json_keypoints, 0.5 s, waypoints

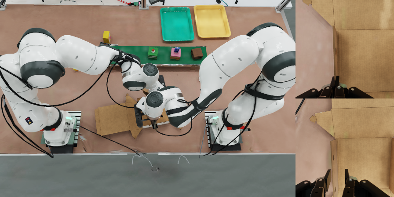R -16 -56 128, -3 0 -100, 98 17 -3, 30. L 148 -34 81, -2 0 -100, -98 -19 2, 4. Camera -224 -12 1124, 33 -2 -95, -1 -100 1
{"right": {"points": [-12.2, -55.8, 248.2, -40.7, -60.1, 129.0, 8.6, -51.6, 127.4]}, "left": {"points": [149.9, -34.0, 201.2, 136.1, -36.0, 81.5, 159.4, -31.5, 81.1]}}

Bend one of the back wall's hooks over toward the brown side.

{"right": {"points": [-6.2, -96.3, 253.2, -31.3, -93.1, 133.3, 18.4, -98.7, 133.2]}, "left": {"points": [156.1, -11.4, 205.3, 146.5, -15.1, 85.3, 165.4, -8.6, 85.2]}}
